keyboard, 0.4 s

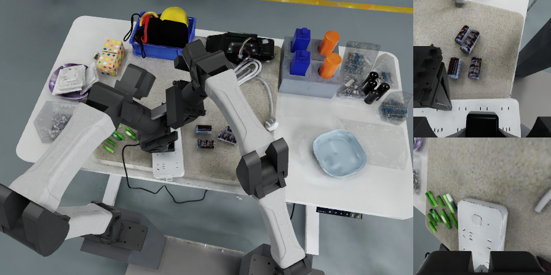R -83 762 390, -54 84 -3, 83 54 13, 0. L -115 734 331, 56 83 4, 10 -1 -100, 41. Camera 873, 0 91 42, 100 0 0

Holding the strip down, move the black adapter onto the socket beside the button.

R> d55 r15 s5 i4 e5 l7 z21 L> d4 f1 w31 x41
